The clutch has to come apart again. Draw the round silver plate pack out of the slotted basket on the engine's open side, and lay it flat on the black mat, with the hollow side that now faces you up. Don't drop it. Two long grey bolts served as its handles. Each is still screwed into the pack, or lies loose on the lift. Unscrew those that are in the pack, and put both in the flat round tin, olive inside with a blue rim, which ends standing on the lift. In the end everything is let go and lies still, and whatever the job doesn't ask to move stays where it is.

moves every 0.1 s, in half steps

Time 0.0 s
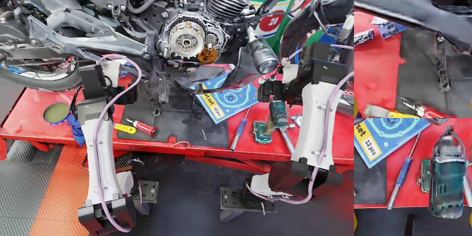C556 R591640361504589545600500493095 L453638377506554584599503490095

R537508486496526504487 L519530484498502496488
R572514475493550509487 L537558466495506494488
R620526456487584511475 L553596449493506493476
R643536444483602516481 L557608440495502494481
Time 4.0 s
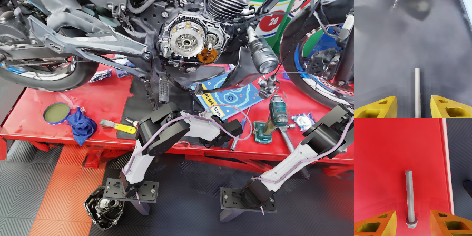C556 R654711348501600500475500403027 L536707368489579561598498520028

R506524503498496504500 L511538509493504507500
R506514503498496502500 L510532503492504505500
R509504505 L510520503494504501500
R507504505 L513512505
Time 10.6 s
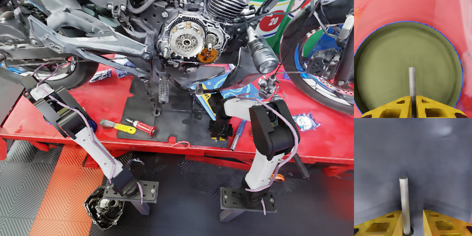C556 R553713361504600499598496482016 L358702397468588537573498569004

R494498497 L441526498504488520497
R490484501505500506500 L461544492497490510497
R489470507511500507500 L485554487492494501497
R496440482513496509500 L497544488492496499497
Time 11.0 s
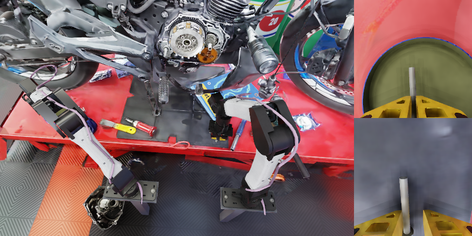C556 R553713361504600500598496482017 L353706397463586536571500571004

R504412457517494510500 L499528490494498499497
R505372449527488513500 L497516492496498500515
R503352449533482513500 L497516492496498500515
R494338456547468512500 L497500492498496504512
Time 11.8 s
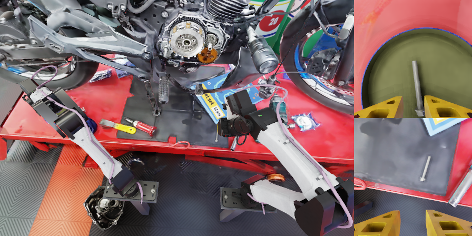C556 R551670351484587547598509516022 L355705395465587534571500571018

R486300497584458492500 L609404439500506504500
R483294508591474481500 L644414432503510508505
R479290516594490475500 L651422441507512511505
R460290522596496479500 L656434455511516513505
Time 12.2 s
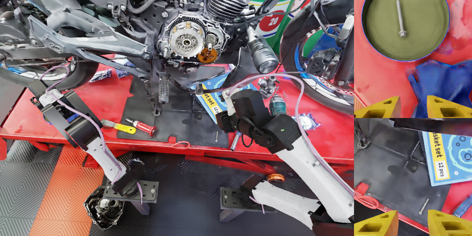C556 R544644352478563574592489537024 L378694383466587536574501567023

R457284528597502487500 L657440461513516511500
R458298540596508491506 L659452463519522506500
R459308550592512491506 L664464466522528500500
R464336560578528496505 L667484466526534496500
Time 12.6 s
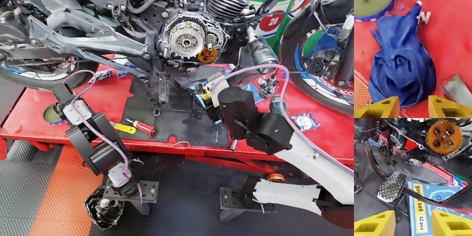C556 R532623359480532593587461532030 L404687375469583547583499556024

R464356564564542502500 L670496468525538492500
R460380568555546509500 L670506470525540492500
R461392570550546513500 L668506470525540492500
R464418564541536506500 L662508470525538494500
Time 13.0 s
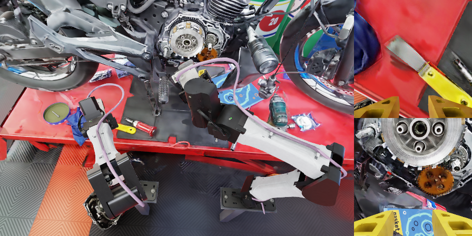C556 R519618372499514599583445508031 L432687369483576562593493535024

R463430556532528501500 L656508469524534494500
R487432531525518506500 L656504473525534492500
R507430509521512512500 L656502475525532492500
R524424494518508520500 L663498480518530478500
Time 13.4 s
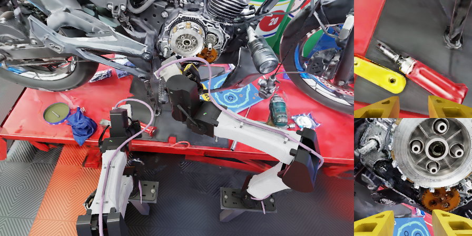C556 R512619379507507599579438498031 L462686366506565576599486504024

R527426489516506523500 L667494486511530467500
R523434490514504521500 L670492490502528458500
R521436490512502521500 L676488495501530452500
R521444490512502519500 L671490500498526454500
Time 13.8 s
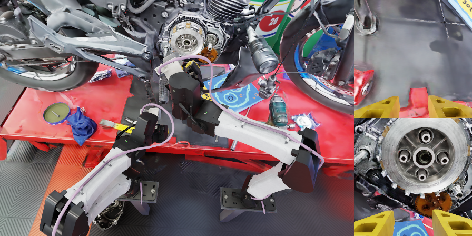C556 R514614379509503600581442495031 L493687362537563568593470478024

R517458490508500515500 L665488504498522456500
R512478495505500508500 L646488510502506480500
L634480517508492499500
R496508502 L633470521513482515500
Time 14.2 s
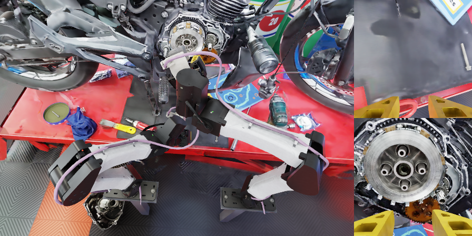C556 R516608377510500600585447492031 L514693359545568557589466469024

R494512503 L627472524514476523500
R494512503 L614490517513476531500
R494512503 L601508506508476537500
R494510503 L578528496504480538500
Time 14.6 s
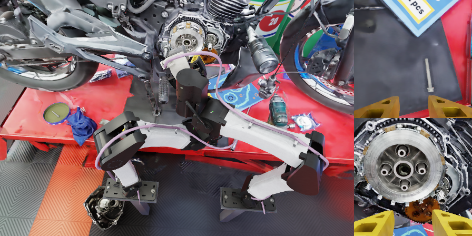C556 R516608377510500600585447492031 L542692360533572561594482471024

R494510503 L563544488501482534500
R494510503 L519534490500486524500
R494510503 L491518495502488518500
R496510502 L476500500505490510500
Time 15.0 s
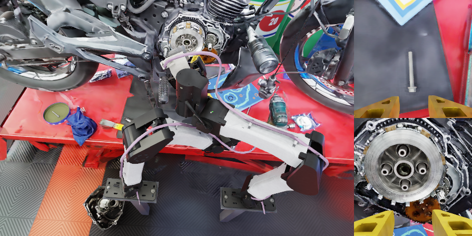C556 R516609378510500600585447492031 L549698358523576561596492474024

R496508500 L482492504507490505500
R498508500 L488490503506492503500
R498506500 L488490503506492503500
R498506500 L490492503504494502500
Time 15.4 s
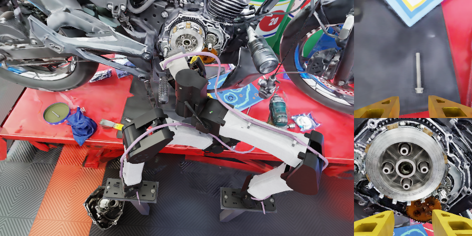C556 R516609378510500600584447492031 L548698359520576563597494477024

L496492502
L498494500
L502494498
L504496498
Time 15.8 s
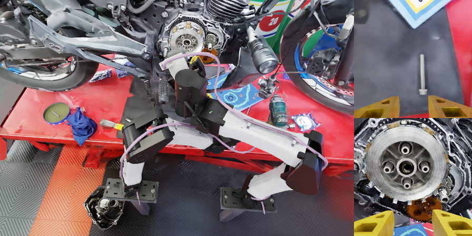C556 R516610378510501600584446492031 L547698359518575564597495478024

L504496498
L502496500
L502496500
L502496500
L502496500
L502496500
L502496500
hold
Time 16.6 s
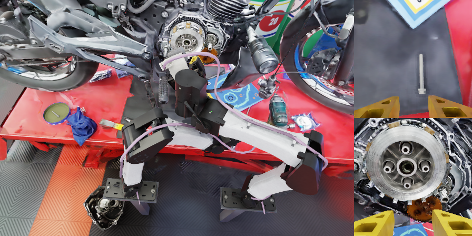C556 R516610378510501600584446492031 L547697359518575564597495478025

hold
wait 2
R502478500 L511514511498502502500
R500458500 L520528522496502504500
R500434500 L533540531492504505500
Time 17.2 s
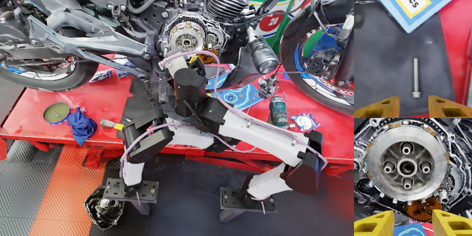C556 R515608378510501600583445493031 L550696360520574564597493478025

R502418498 L540558536489506507500
R504440498 L527570534487506511500
R504470498 L519574528487506513500
R502492500 L503574514490506517500
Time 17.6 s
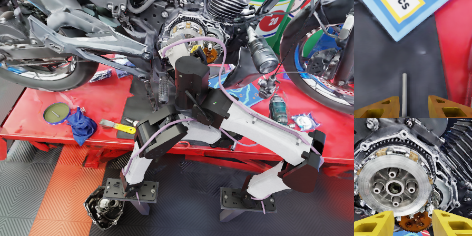C556 R515600378510501600584446492031 L554703366518577561597495477025

R500494500 L492576503490506517500
R500490500 L488566497491504515500
R502488500 L488556497491504513500
R502486500 L488546499493502511500
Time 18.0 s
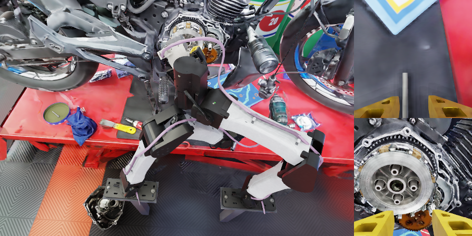C556 R515601378510501600583445493031 L554708366515579560597499476025

R502486498 L488540499493502509500
R502490498 L490536499493502509476
R500496500 L490536499493502509476
L490536499493502509492
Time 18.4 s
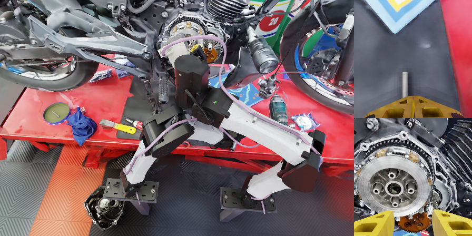C556 R515599378510501600584446492031 L554708366515579560597500476000

L490536499493502509500
L490530499495502507500
L494516499
L494510499
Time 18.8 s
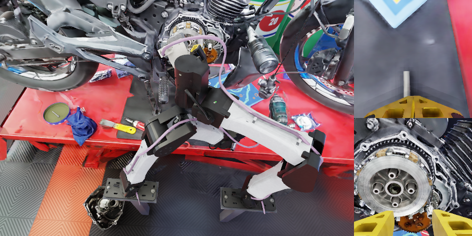C556 R515599378510501600584446492031 L554711366514580558597501475000

L494510499
L494510497
L494510497
L492508497
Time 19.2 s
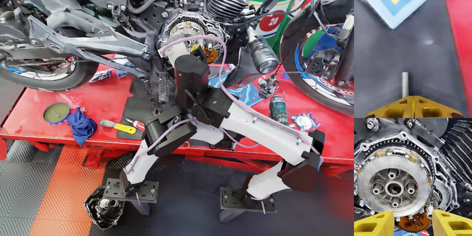C556 R515599378510501600584446492031 L554711366514580558597501475000

L492508497
L492508497
L492508497
L492508497
L492508497
L494506497
L494506497
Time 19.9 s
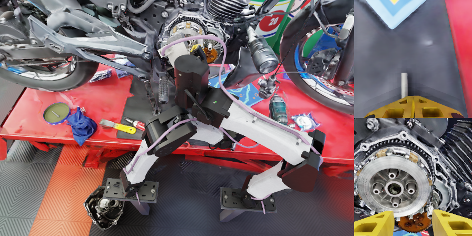C556 R515599378510501600584446492031 L554712366515580558597500475000

L494506497
L494506497
L494506497
L494506497
L494504497
L494504497
L494504499
L494504499
L496500498498498502516
L496494498500498500516
L490496501500498500524
L478498502502498500513
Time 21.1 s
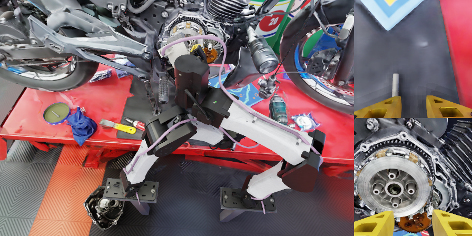C556 R515599378510501600584446492031 L555711366516579558597499475024

L476504500500498502507
L478510500499498506500
L486516497495500507500
L496510500
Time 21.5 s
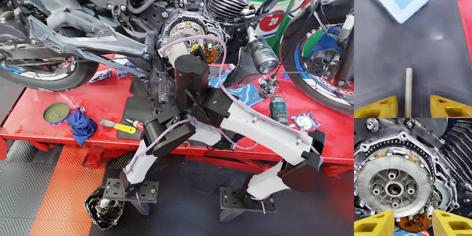C556 R515599378510501600584446492031 L552713366514580558597501475028

L500508502
L500508502
L500508502
L500506502
L500508502
L500508502
L500508502
L500508502
L500506502
L500508502
L500508502
L500508502
L500506502
L500508502498500502473
L500508502498500502473
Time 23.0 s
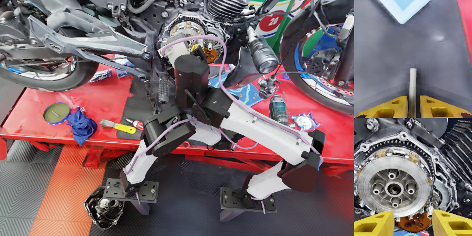C556 R515599378510501600584446492031 L552713366514580559597501476008

L500508500498500502490
L500506502
L500506502
L500506502
L500506500
L500506502
L500506502
L500506500
L500506502
L500506502
L500506502
L500506500
L500506502
L500506502
L500506502
L500506500
L500506502
L504490504500500496497
L508474503501500492497
L481460486503502486497
L451448469504502478497
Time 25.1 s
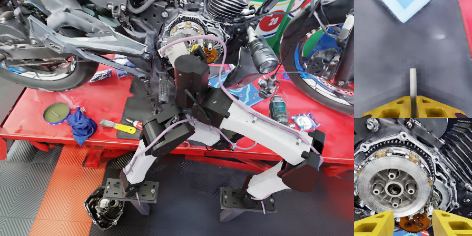C556 R515599378510501600584446492031 L549713365515580558597500475005

L407440457503514468497
L391432458502524456497
L393424470505532447497
L406416479506536441497
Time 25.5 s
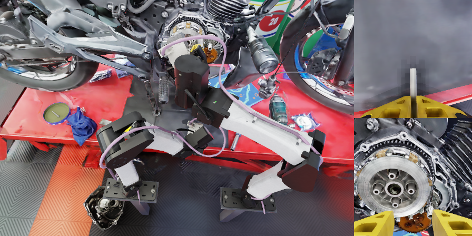C556 R515599378510501600584446492031 L524710354531581550593484468005

L400412500515530452497
L379422512519520464497
L370426523523496488497
L377412532530478501496
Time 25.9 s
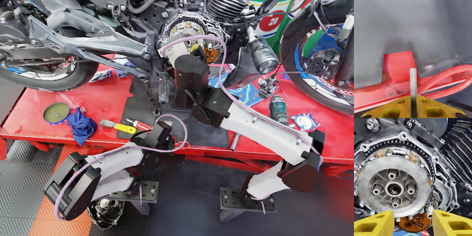C556 R515599378510501600584446492031 L497705355537576553592474472005

L383406541533468507497
L376412544531462509496
R501520514 L367408557533458509496
R502540526 L370396567535460509497
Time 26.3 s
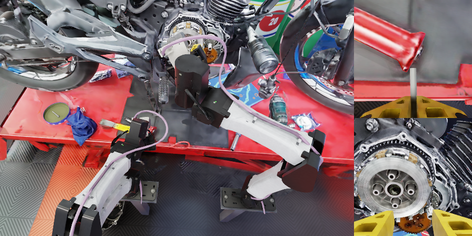C556 R516600379510500600584447492031 L472700358515576563598482498005

R500562540500498502493 L365386577533466509496
R492578547500494502493 L360380588529470511496
R490566547502492504493 L346386591522472516496
R490552545502494504500 L338392592518472522496
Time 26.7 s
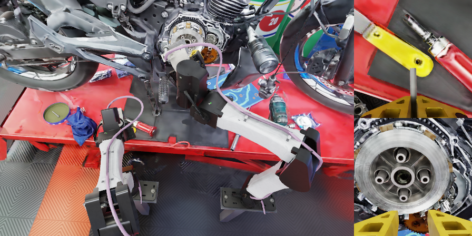C556 R517610386510501600584446492023 L446695364496581559595485527005

R494532543502494504500 L330396589517472527496
R496522541 L323396585513470531496
R499518536500498502494 L316394588513468533496
R501520532498500500494 L309396587509464533496
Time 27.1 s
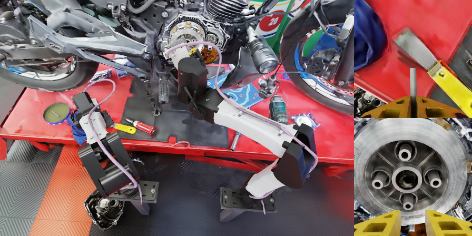C556 R517612391509500600585447492020 L424691371485585550589491544005

R498516520 L311410587509466533496
R497506510 L315420586509468531497
R498498504 L324436591515480529496
R498496502 L326444595521490526496
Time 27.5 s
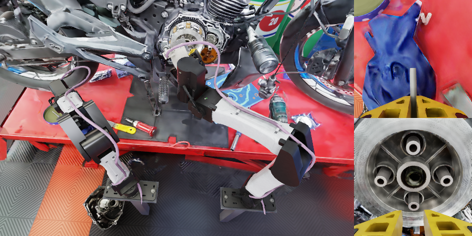C556 R517615394510502600584446493017 L398691380474588539581497559005

R498496502 L330454593521496526496
L330458595521500526496
L352458593516496525496
L374456585510490521496
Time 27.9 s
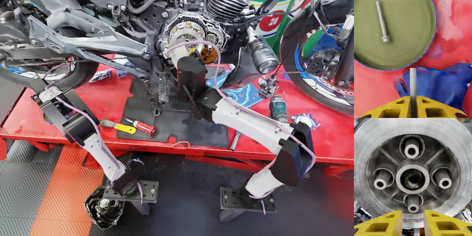C556 R517614394509501600584447493017 L373699390473590535577499563005

L403468578508484515496
L419482572505476510496
L441472552507478511496
L459454538509484515496
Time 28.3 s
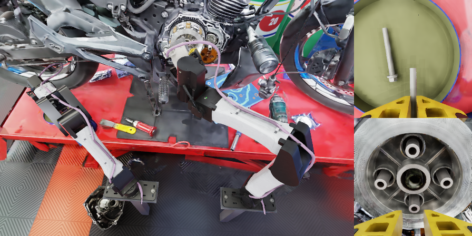C556 R517614394509501600585447493017 L365707395475593528572499569005

L469432529514490519496
L465420537516494525496
L462418540519496526496
L462418542519498526496
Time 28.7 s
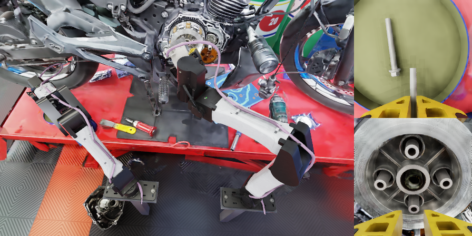C556 R517614394509501600585447493017 L365708394475593526570499571005

L464422542518498524496
L473432535516500521496
L484448524513500515496
L491468511507500507496
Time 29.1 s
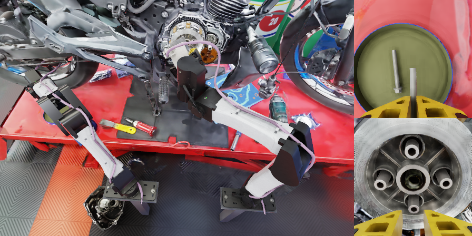C556 R517614394509501600585447493017 L361698399466588532570501571005

L496490502
L500506498
L504512496
L504512496
L504512496
L504512496
L504512496
L504512496
L502510496
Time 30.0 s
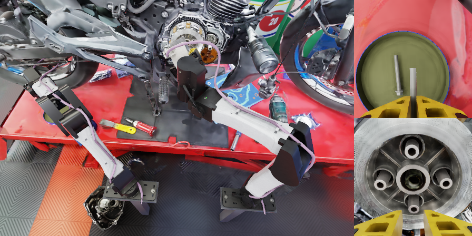C556 R517614394509501600585447493017 L360697399465587533570501572005

L502510498
L502508498
L500508500
L500508500
L500508500
L500506500
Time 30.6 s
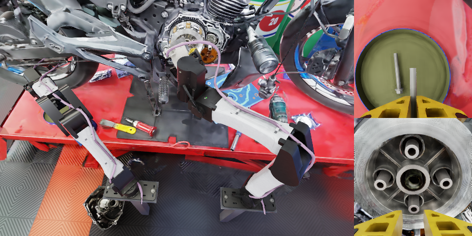C556 R517614394509501600585447493017 L361697399465588533570501572005

L500504502
hold
hold
hold
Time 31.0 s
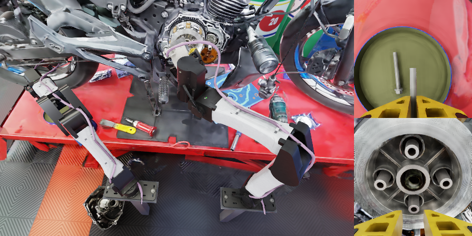C556 R517614394509501600585447493017 L361698399466588532570501572005

hold
hold
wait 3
R503500506 L497520506502500502496
R503500512 L493538513504502504496
